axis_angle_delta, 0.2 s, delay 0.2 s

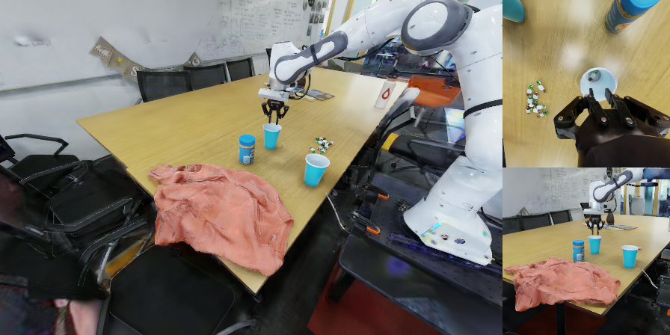R 705 -123 145, 0 -2 -100, 97 26 -1, 34. Camera 257 697 565, 45 -65 -61, -80 -60 4

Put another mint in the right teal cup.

position: -7.5 -3.2 0.5; rotation: 0.08 0.04 1.00 10.8; gripper: 3.4
